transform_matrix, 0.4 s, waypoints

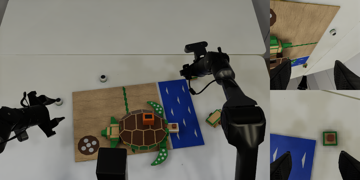R 550 -206 104, 49 20 -85, 34 -94 -3, 59. L 296 248 188, 62 -38 -69, 76 50 40, 54. Camera -239 -34 1082, 58 3 -82, 6 -100 0
right matrix: 0.802 0.343 0.488 0.550 0.279 -0.939 0.201 -0.206 0.527 -0.025 -0.849 0.104; gripper: 0.059
left matrix: -0.197 0.763 0.615 0.296 0.777 0.504 -0.377 0.248 -0.598 0.404 -0.692 0.188; gripper: 0.054

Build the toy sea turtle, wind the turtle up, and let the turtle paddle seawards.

right matrix: 0.791 0.352 0.501 0.574 0.295 -0.936 0.191 -0.230 0.536 -0.003 -0.844 0.077
left matrix: -0.208 0.748 0.631 0.294 0.772 0.522 -0.364 0.254 -0.601 0.411 -0.685 0.187; gripper: 0.055
